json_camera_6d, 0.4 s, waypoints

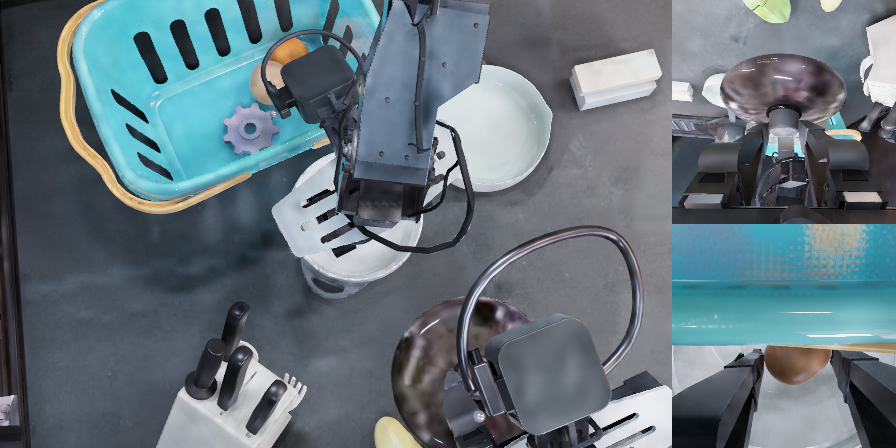R 24 -6 751, -5 12 99, 88 -46 10, 33. L 94 98 569, -28 -44 85, -91 40 -9, 26. Camera 771, 0 -24 -97
{"right": {"position": [0.024, -0.006, 0.751], "rotation": [-0.469, -0.879, 0.085, 0.882, -0.460, 0.103], "gripper": 0.033}, "left": {"position": [0.094, 0.098, 0.569], "rotation": [0.296, 0.805, 0.514, -0.914, 0.396, -0.093], "gripper": 0.026}}

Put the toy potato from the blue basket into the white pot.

{"right": {"position": [0.032, -0.010, 0.763], "rotation": [-0.471, -0.879, 0.074, 0.881, -0.464, 0.094], "gripper": 0.000}, "left": {"position": [0.094, 0.098, 0.569], "rotation": [0.296, 0.806, 0.513, -0.914, 0.395, -0.093], "gripper": 0.000}}
